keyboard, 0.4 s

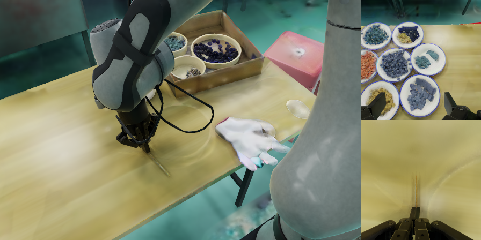R -92 686 478, 18 97 -18, 75 -1 66, 2. L -516 298 136, -25 87 42, 85 -1 53, 88. Camera 702, 0 76 65, 100 -1 0

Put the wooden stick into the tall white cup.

R> d1 r38 x2
